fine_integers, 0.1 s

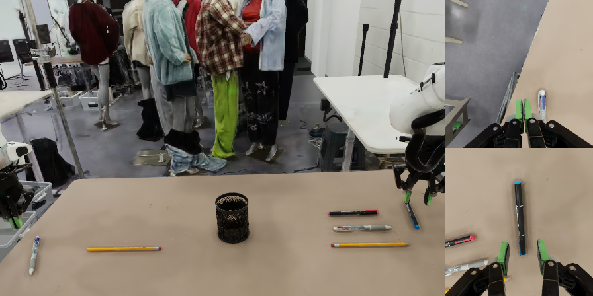R 563 -499 59, 0 1 -100, -24 -97 -1, 36. L 493 531 61, 0 0 -100, 40 -92 0, 0. Camera -140 -56 555, 90 6 -43, 4 -100 -6
56283,-49869,5872,-31104,3846,39,3578,49303,53121,6106,-30736,-6416,63,0

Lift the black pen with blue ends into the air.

56251,-49800,5241,-31115,3860,46,3584,48818,52553,6093,-30708,-6544,63,3635
